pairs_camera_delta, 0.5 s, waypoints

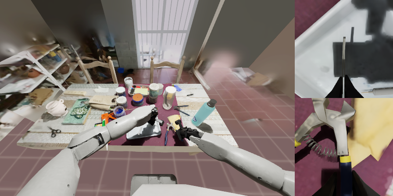R 257 291 765, -19 26 95, 91 -33 27, 19. L 38 228 817, 0 66 75, -48 66 -58, 3. Base. Camera 827, -1 -66 -75

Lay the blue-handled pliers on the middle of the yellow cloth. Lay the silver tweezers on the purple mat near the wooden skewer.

R: position x=+0 y=-1 z=+0 rotation rx=+0.1 ry=+0.1 rz=+0.2 grip=-19 | L: position x=-2 y=-8 z=+0 rotation rx=+0.6 ry=-0.1 rz=-0.1 grip=-3 | base forward=+0 left=+0 turn_left=+0.0
